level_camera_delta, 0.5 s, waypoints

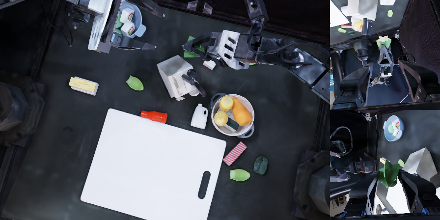R 65 576 209, -76 58 31, 61 79 3, 35. L -18 505 219, 79 60 -12, 28 -18 94, 55. Camera 804, 1 99 13, 100 -1 0

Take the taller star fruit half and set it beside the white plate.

R501502500500500500477 L497501504499498500501
